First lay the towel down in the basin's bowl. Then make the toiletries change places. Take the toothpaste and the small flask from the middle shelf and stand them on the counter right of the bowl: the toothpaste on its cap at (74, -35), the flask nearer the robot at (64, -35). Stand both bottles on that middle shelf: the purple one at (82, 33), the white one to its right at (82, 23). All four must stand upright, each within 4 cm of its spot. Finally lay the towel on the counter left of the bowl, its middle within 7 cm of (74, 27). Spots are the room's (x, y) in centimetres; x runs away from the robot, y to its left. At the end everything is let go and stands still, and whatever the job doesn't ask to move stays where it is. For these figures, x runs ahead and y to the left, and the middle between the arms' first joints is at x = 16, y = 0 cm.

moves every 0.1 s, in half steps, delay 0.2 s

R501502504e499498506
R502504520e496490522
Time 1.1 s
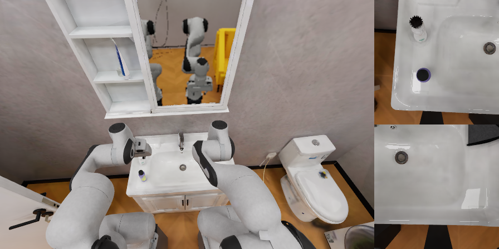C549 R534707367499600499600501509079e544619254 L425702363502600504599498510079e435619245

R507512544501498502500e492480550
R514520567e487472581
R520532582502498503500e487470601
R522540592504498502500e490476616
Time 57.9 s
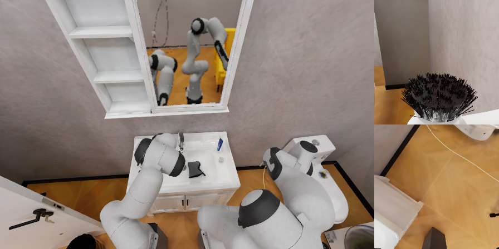C549 R628717345500600500562500422078e555616264 L407768403407533513514502599056e470650336

L498502501501500502460
L500502500500500500461
L500502500500500500461
hold
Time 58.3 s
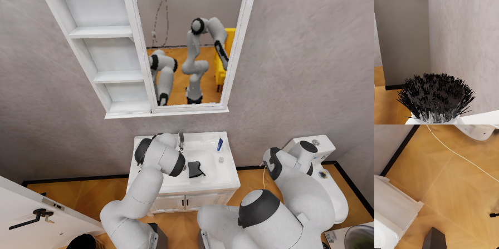C549 R628717345500600500562500422078e555616264 L407768403406533513514502599040e470649335

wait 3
L500454500
L500408500
L508372497502506499490
L511376492500510497490
L518390487500516500490
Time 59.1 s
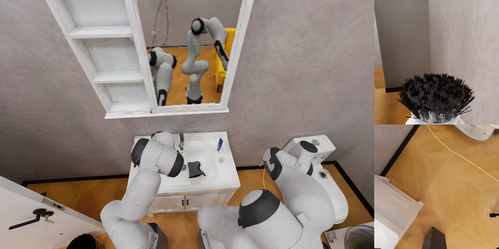C549 R628717345500600500562500422078e555616264 L407757404407533513515502599040e467643330

L523390488500520500490
L526386488500522500490
L522386486499520498490
L523386488500520500490
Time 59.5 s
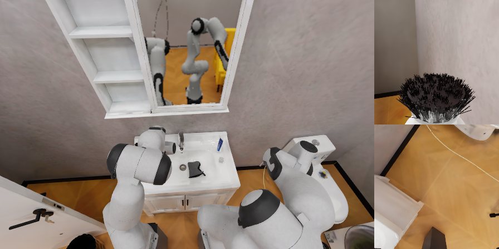C549 R628717345500600500562500422078e555616264 L412734402409534524526501596040e455625314

L525386490502522499490
L522388486502522499490
L519388489499524498490
L517386493500524500490
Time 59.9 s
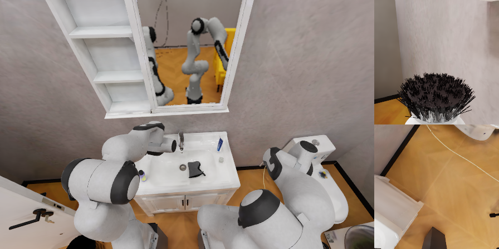C549 R628717345500600500562500422078e555616264 L417710401414535538540501591040e433615295

L516386496500526500490
L510388497500526500490
L509388499500528500490
L504386499500530500490
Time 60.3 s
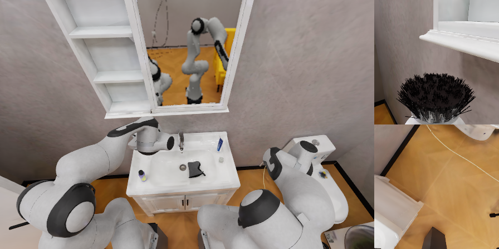C549 R628717345500600500562500422078e555616264 L421687400423537552556500583040e410616279

L502386503500530500490
L497386507500532500490
L497386510500534500490
L493388510500534500490
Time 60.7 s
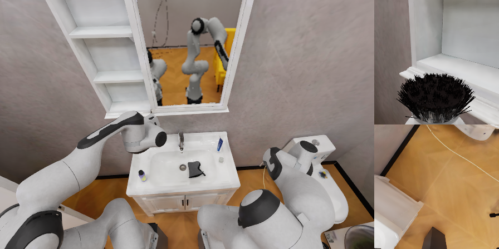C549 R628717345500600500562500422078e555616264 L422664401436537567573500569040e394623266

L489388513500534500490
L487390517500536500490
L487390519499538498490
L480392520499538498490
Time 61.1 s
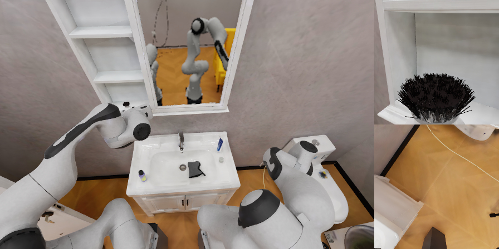C549 R628717345500600500562500422078e555616264 L421641403455537581588500548040e385631259

L479394522499538498490
L478398524500538500490
L478400524498538501490
L477400526498540501490
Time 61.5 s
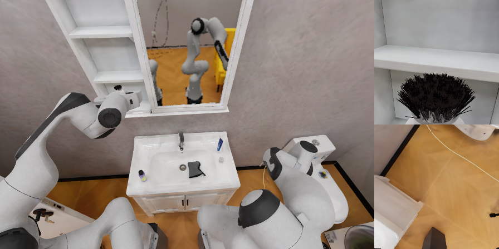C549 R628717345500600500562500422078e555616264 L418619407479537591597500523040e377637262

L481400528499540498490
L489416543499536498490
L494432554498534501490
L504456561498528501490
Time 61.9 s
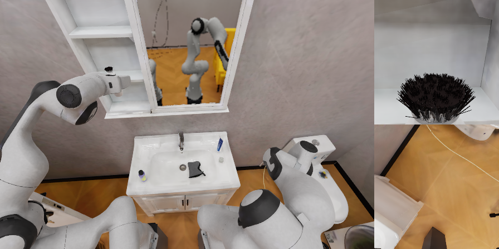C549 R628717345500600500562500422078e555616264 L414599412505537593600500495040e370642274

L507470564500524500490
L512490565500518500490
L516496567500516500490
L516500563500512500490
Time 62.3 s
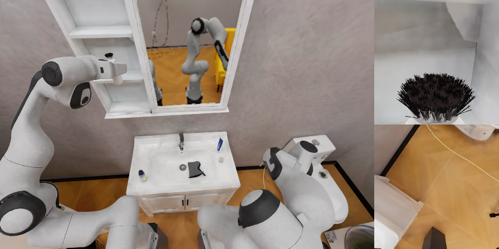C549 R628717345500600500562500422078e555616264 L415591424523537590597500476040e370643290

L513500552500510500490
L509500540500506500490
L504500522
L504500519500504500490
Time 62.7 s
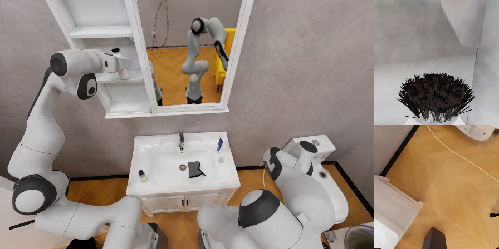C549 R628717345500600500562500422078e555616264 L418591436530538588595500467040e373644301

L503500518
L504502522500504500490
L504500519
L503500515500502500490
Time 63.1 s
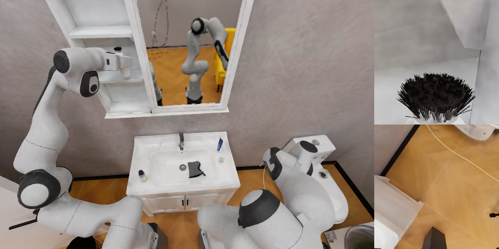C549 R628717345500600500562500422078e555616264 L420592440532538587594500465040e374644305

L502500516500504500490
L504500516
L502500516
L500500507
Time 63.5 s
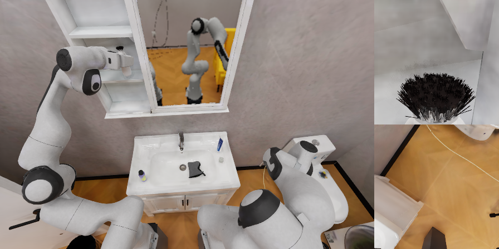C549 R628717345500600500562500422078e555616264 L421592443534538586593500463040e375644308

hold
hold
hold
L497504500
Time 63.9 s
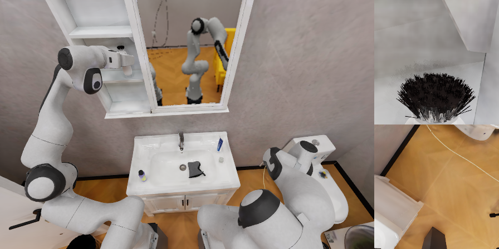C549 R628717345500600500562500422078e555616264 L421592444535538586593500463040e376644310

L498508501
L500512500
L500512500
L499510498
L500510500
L500514500
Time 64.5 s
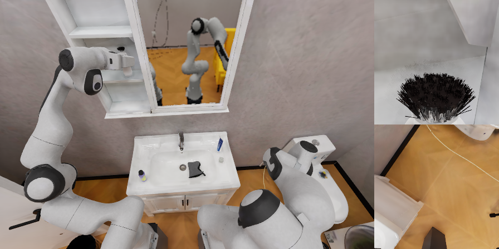C549 R628717345500600500562500422078e555616264 L421594444535538586593500463040e376645309

L500500500
hold
hold
hold
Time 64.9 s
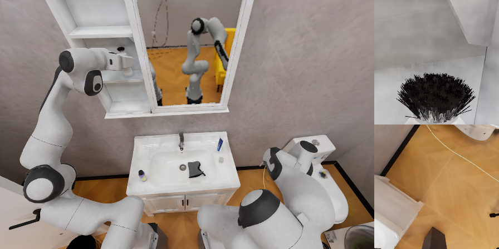C549 R628717345500600500562500422078e555616264 L421594444534537586593500463040e375645309

L500500500500500500524
L500500500500500500524
L500500500500500500524
L500500500500500500508
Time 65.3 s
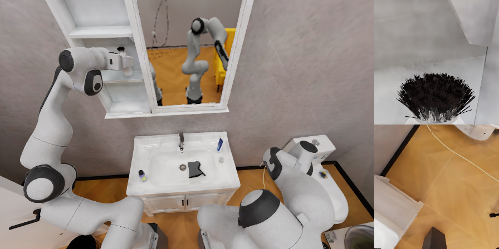C549 R628717345500600500562500422078e555616264 L421594444534538586593500463048e375645309

hold
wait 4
L488500474
L479500446
L469502423
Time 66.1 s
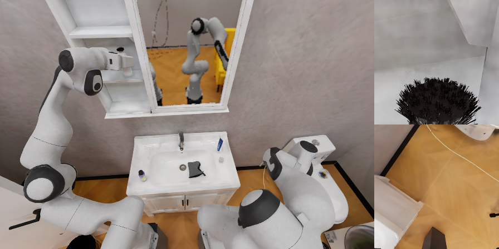C549 R628717345500600500562500422078e555616264 L421594444534537586593500463063e375645308

L471506425
L478506432
L479506434
L481516432500494500500
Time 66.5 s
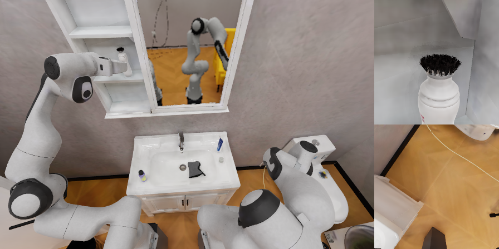C549 R628717345500600500562500422078e555616264 L415593431534537586593500463063e369647297

L486526433500490500500
L501546447500480500500
L512558462502474499500
L521568478503468500500
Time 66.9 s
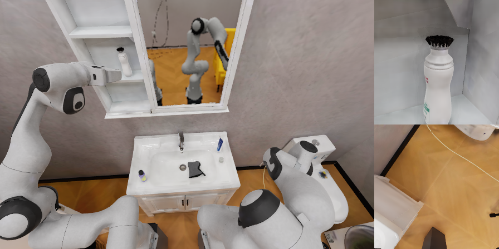C549 R628717345500600500562500422078e555616264 L411597418529538588595500468063e365649285

L524568482502468499500
L521566485500468500500
L521566485500468500500
L520564483503468500500
